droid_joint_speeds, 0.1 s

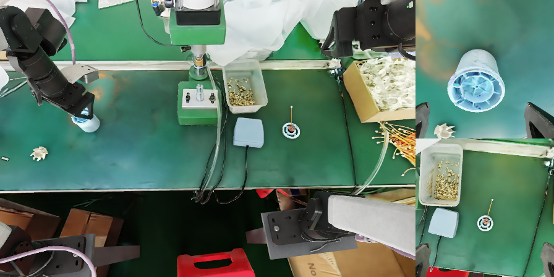R joints -12 75 90 -80 -7 -12, 272 -347 301, 44 2 -90, 2 -100 -1, 90. L joints -11 109 82 -64 0 22, 341 243 87, -2 0 -100, -55 -84 1, 77. Camera -9 -54 580, 42 -6 -90, -11 -99 2

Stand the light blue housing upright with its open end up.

[0.00, 0.00, 0.00, 0.00, 0.00, 0.00, 0.00, -0.03, 0.03, -0.13, 0.18, 0.01, 0.00, 0.15]
